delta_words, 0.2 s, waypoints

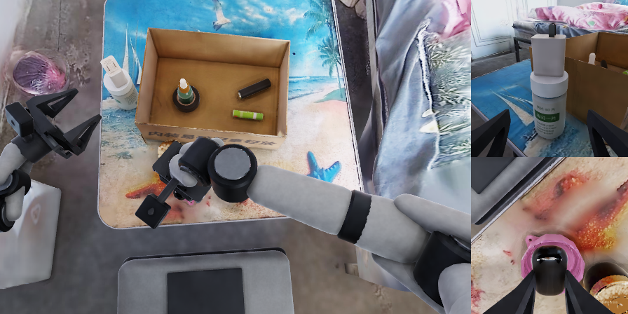R -60 679 111, -9 99 -11, -81 -1 59, 25. L -256 642 255, 72 3 69, 69 1 -72, 69. Camera 737, 5 97 24, 100 -5 0

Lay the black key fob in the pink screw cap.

R left 1 down 13 away 5 tipaway 1 close 11 L open 1
